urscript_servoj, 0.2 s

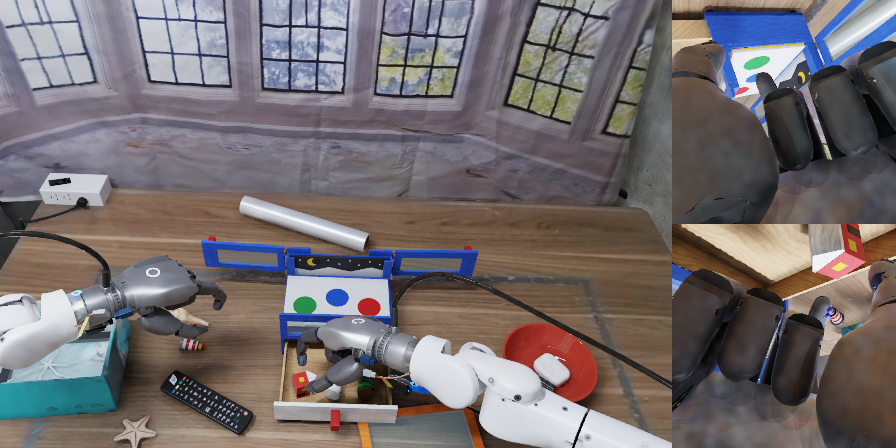R joints -24 -50 -63 -110 -18 -5 12, 475 52 83, -11 48 -87, -95 -30 -5, 35, tips -50 -138 237, -46 -183 236, -17 -140 136, 2 -141 135, 18 -144 125. L joints 39 62 24 -81 39 -49 6, 537 220 151, 23 -34 -91, 81 -44 37, 31, tips -61 144 228, -59 184 227, -28 144 137, -6 148 132, 11 151 128. Camera -40 31 918, 72 -2 -69, 0 -100 3
servoj([-0.4250, -0.8779, -1.1060, -1.9227, -0.3093, -0.0950, 0.2149]) # right
rq_move(161) # right
set_thumb([-0.050, -0.138, 0.237]) # right
set_index([-0.046, -0.183, 0.236]) # right
set_middle([-0.017, -0.140, 0.136]) # right
set_ring([0.002, -0.141, 0.135]) # right
set_little([0.018, -0.144, 0.125]) # right
servoj([0.6770, 1.0793, 0.4230, -1.4116, 0.6791, -0.8574, 0.1036]) # left
rq_move(172) # left
set_thumb([-0.061, 0.144, 0.228]) # left
set_index([-0.059, 0.184, 0.227]) # left
set_middle([-0.028, 0.144, 0.137]) # left
set_ring([-0.006, 0.148, 0.132]) # left
set_little([0.011, 0.151, 0.128]) # left

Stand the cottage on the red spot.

servoj([-0.4303, -0.8494, -1.0892, -1.8913, -0.2459, -0.1118, 0.2191]) # right
rq_move(153) # right
rq_move(167) # left
set_index([-0.059, 0.183, 0.227]) # left
set_little([0.011, 0.152, 0.128]) # left
